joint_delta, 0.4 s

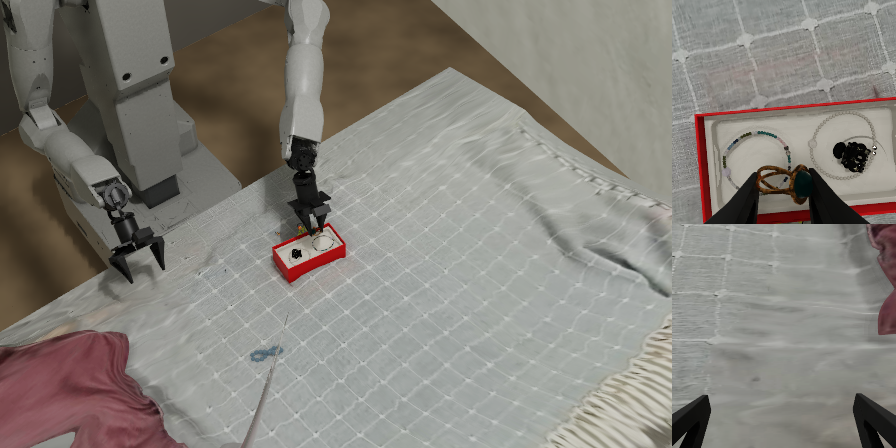R joints 5 -11 -1 104 0 -48 1, 596 -301 121, 77 -9 -63, 2 -99 17, 89. L joints 65 34 -90 -71 105 36 -32, 741 132 111, 44 -11 -89, -22 -98 2, 29. Torso joints -476. Base. Camera 1935 -731 1817, -52 41 -75, 62 79 0

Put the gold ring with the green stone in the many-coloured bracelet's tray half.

R500500500500500500500499 L499499490534480494529495 B500500500
